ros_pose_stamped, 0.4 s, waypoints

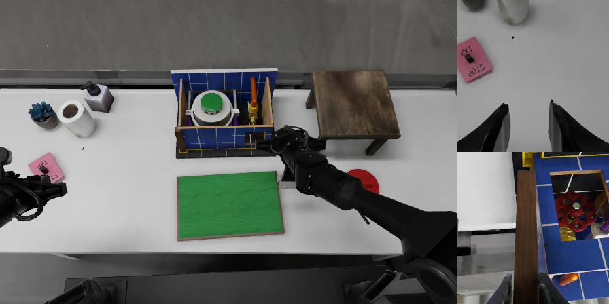R 369 -137 150, 73 6 -68, -1 100 9, 15. L 208 358 283, 59 8 -80, 12 -99 -1, 28. Camera 3 5 849, 42 -1 -91, -2 -100 0
right_pose: {position: {x: 0.3687, y: -0.1365, z: 0.1495}, orientation: {x: 0.014, y: 0.916, z: 0.041, w: 0.399}}
right_gripper: {position: 0.0154}
left_pose: {position: {x: 0.2084, y: 0.3584, z: 0.2828}, orientation: {x: -0.948, y: -0.056, z: -0.314, w: 0.024}}
left_gripper: {position: 0.0279}

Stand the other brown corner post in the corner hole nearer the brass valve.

right_pose: {position: {x: 0.3761, y: -0.1314, z: 0.1390}, orientation: {x: 0.012, y: 0.919, z: 0.036, w: 0.392}}
right_gripper: {position: 0.0000}
left_pose: {position: {x: 0.2084, y: 0.3585, z: 0.2828}, orientation: {x: -0.947, y: -0.056, z: -0.315, w: 0.024}}
left_gripper: {position: 0.0280}
